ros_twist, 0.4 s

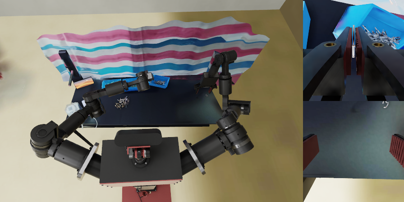R 439 -434 143, -1 0 -100, 1 -100 0, 86. L 596 -66 94, 47 -17 -87, 7 -97 23, 4. Camera -195 -32 1288, 45 -3 -89, -4 -100 1

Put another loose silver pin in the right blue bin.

right_twist: {linear: {x: 0.000, y: 0.000, z: 0.000}, angular: {x: 0.00, y: 0.00, z: 0.00}}
right_gripper: {position: 0.086}
left_twist: {linear: {x: 0.063, y: -0.157, z: -0.071}, angular: {x: 0.07, y: -0.38, z: -0.72}}
left_gripper: {position: 0.000}
